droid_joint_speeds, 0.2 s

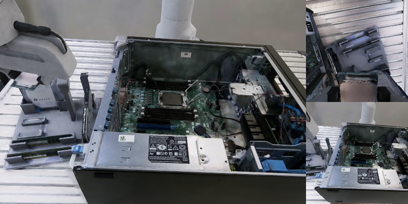R joints 3 19 -2 -113 -8 118 27, 561 -15 214, -22 -15 -96, 41 -91 4, 45. Camera 697 333 458, -62 -36 -70, -55 83 6

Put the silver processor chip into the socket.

[0.08, -0.18, 0.00, -0.25, 0.09, 0.03, 0.45, 0.49]
